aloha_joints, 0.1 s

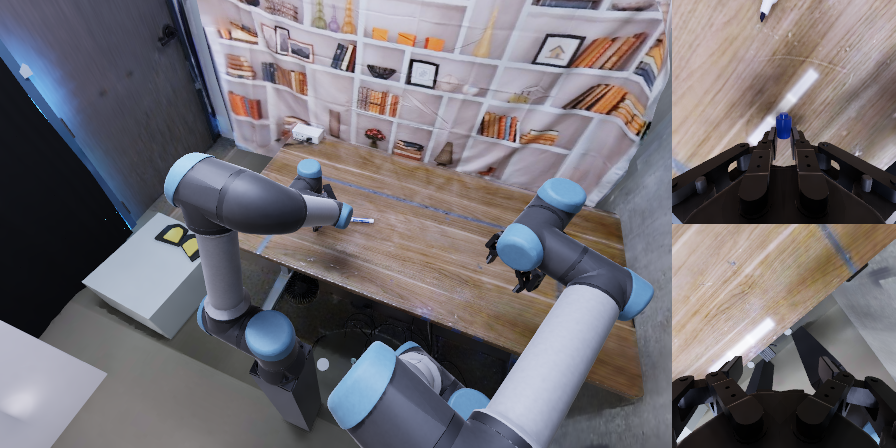R joints -203 -116 115 -88 -91 19, 328 -249 310, -2 -1 -100, -67 -74 2, 85. L joints -184 -76 123 -137 -91 46, 474 352 47, -1 -1 -100, -76 -65 1, 16. Camera -220 -18 1054, 57 23 -79, 38 -93 0
[-3.204, -1.324, 2.153, -2.395, -1.582, 0.796, 0.18, -3.547, -2.023, 2.012, -1.541, -1.584, 0.326, 1.00]

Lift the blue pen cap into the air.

[-3.135, -1.306, 2.079, -2.285, -1.691, 1.000, 0.00, -3.547, -2.023, 2.012, -1.541, -1.584, 0.326, 1.00]
